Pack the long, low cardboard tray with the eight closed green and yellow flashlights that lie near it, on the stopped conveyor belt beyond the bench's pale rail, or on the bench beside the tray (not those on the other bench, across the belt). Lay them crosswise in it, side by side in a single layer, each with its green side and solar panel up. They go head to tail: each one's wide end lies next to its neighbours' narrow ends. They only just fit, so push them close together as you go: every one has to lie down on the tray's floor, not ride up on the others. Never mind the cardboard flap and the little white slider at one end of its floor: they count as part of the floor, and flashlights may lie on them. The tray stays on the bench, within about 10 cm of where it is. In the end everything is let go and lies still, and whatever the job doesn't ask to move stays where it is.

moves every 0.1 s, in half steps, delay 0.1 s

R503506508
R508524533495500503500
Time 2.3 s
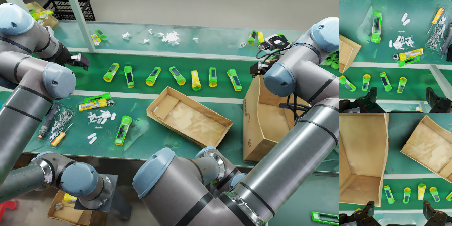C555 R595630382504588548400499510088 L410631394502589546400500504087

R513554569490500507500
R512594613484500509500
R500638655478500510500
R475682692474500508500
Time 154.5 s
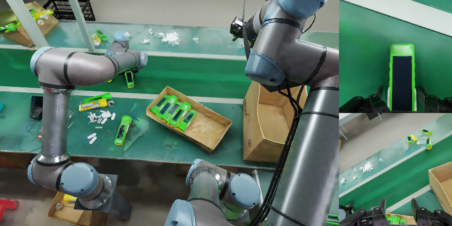C555 R565598390504576564584532456049 L437733482500600500403500476056

L500498500500500500460
L500498500500500500460
L500498500500500500460
L500498500500500500460
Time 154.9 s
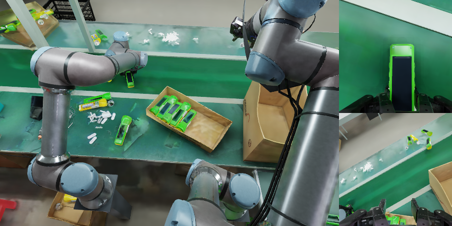C555 R565598390504576564584532456049 L437733482500600500403500476040

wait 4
L499486503
L499474503
L499468503
L499460503
L501456502
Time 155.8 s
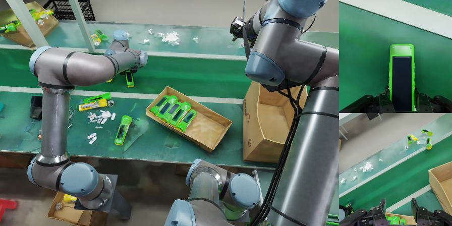C555 R565598390504576564584532456049 L437731482500600500403500476040

L501458502
L503454501
L503454501
L504456499
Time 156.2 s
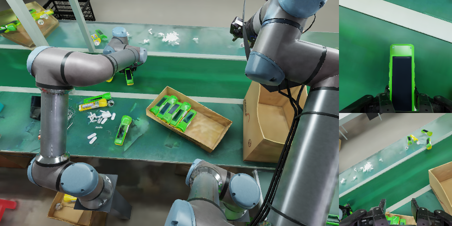C555 R565598390504576564584532456049 L437726482500600500403500476040

L506456498
L509454496
L509458496
L510456493
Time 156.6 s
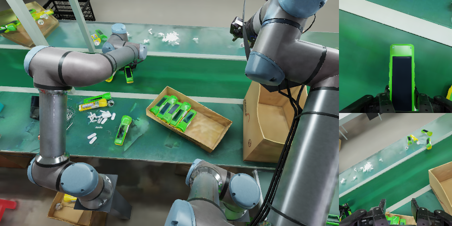C555 R565598390504576564584532456049 L437721481500600500403500476040

L510456493
L510458493
L512458492
L512456492
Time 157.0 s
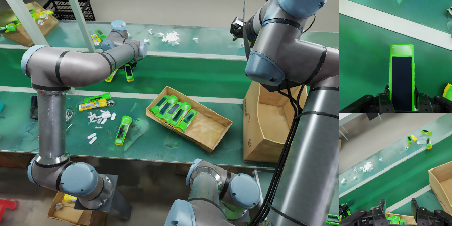C555 R565598390504576564584532456049 L438716480500600500403500476040

L513458494
L513458494
L513456494
L510458493
